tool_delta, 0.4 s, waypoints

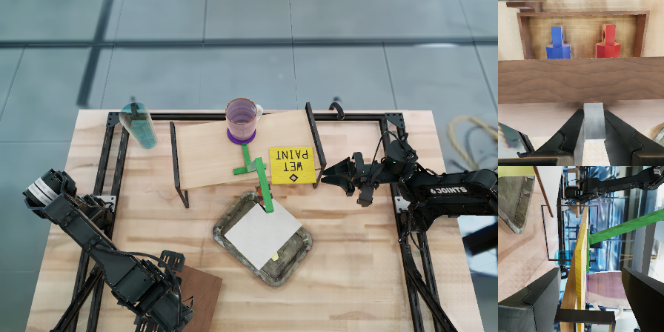R 198 910 396, -100 9 -3, -9 -100 -1, 44. L -192 919 90, 8 100 -2, 24 0 97, 12. Camera 1072, -1 91 43, 100 1 0

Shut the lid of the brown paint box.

R500500500500500500499 L521500513500503499497
